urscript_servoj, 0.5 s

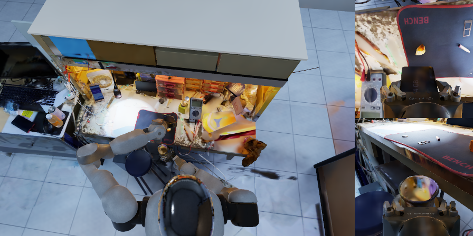R joints -63 75 -28 78 16 -8 8, 408 132 -90, 64 59 -50, 68 -73 0, 71. L joints 9 -47 56 -102 73 -24 49, 553 63 89, 53 -24 -82, 30 95 -8, 82. Camera 1 14 1351, 42 0 -91, -3 -100 -1
servoj([-1.0947, 1.3125, -0.4813, 1.3549, 0.2728, -0.1424, 0.1477]) # right
rq_move(77) # right
servoj([0.1488, -0.8215, 0.9756, -1.7744, 1.2809, -0.4202, 0.8580]) # left
rq_move(51) # left

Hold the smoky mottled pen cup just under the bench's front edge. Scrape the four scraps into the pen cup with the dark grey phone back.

rq_move(125) # right
servoj([0.1419, -0.8421, 1.0435, -1.7352, 1.4018, -0.4680, 0.7800]) # left
rq_move(21) # left
